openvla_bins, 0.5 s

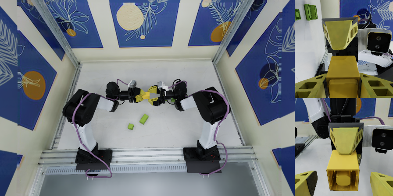R 9 -13 810, -100 3 0, -3 -83 56, 62. L -19 -16 808, 100 0 0, 0 -53 -85, 31. Camera 851, -1 -51 -86

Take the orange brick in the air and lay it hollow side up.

128 129 129 129 127 129 169 128 129 130 127 128 128 66
